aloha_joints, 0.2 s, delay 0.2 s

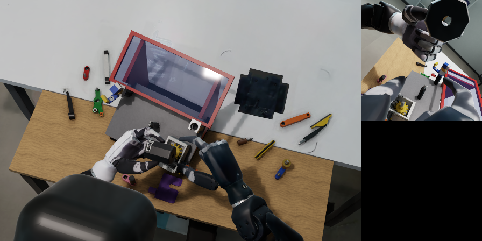R joints -40 -46 46 -38 12 25 -15, 359 -24 268, 8 94 -35, 74 18 65, 53, tips 3 83 170, 1 151 182, -12 97 120, -32 101 120, -51 103 119. L joints -15 8 -18 -39 -22 21 4, 326 15 331, -12 -90 42, 94 3 35, 38, tips -14 105 157, -14 164 162, 5 116 106, 20 117 104, 41 119 105. Camera -16 -147 1315, 39 13 -91, 31 -95 0
[-0.266, 0.145, -0.313, -0.683, -0.385, 0.362, 0.065, 0.42, -0.014, 0.105, 0.157, -0.014, 0.164, 0.162, 0.005, 0.116, 0.106, 0.020, 0.117, 0.104, 0.041, 0.119, 0.105, -0.697, -0.796, 0.805, -0.669, 0.210, 0.428, -0.270, 0.60, 0.003, 0.083, 0.170, 0.001, 0.151, 0.182, -0.012, 0.097, 0.120, -0.032, 0.101, 0.120, -0.051, 0.103, 0.119]

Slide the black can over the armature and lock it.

[-0.312, 0.296, -0.528, -0.682, -0.609, 0.338, 0.426, 0.00, -0.014, 0.105, 0.157, -0.014, 0.164, 0.162, 0.005, 0.116, 0.106, 0.020, 0.117, 0.104, 0.041, 0.119, 0.105, -0.697, -0.796, 0.805, -0.669, 0.210, 0.428, -0.271, 0.65, 0.003, 0.083, 0.170, 0.001, 0.150, 0.182, -0.012, 0.097, 0.120, -0.032, 0.101, 0.120, -0.051, 0.103, 0.119]
